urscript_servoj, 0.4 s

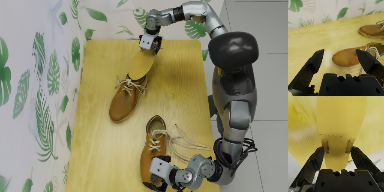R joints -80 -82 76 17 29 19 70, 292 -282 115, 8 18 -98, 94 -35 1, 62. L joints -20 53 37 -24 -6 83 -68, 280 284 166, 73 -32 -61, -33 -94 10, 82. Camera 291 575 1175, 1 -50 -86, -100 -3 0
servoj([-1.4024, -1.4353, 1.3264, 0.2978, 0.5146, 0.3383, 1.2221]) # right
rq_move(63) # right
servoj([-0.3568, 0.9221, 0.6527, -0.4251, -0.1008, 1.4460, -1.1904]) # left
rq_move(0) # left

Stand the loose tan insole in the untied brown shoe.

servoj([-1.4101, -1.4718, 1.3238, 0.3065, 0.5050, 0.3129, 1.2601]) # right
rq_move(191) # right
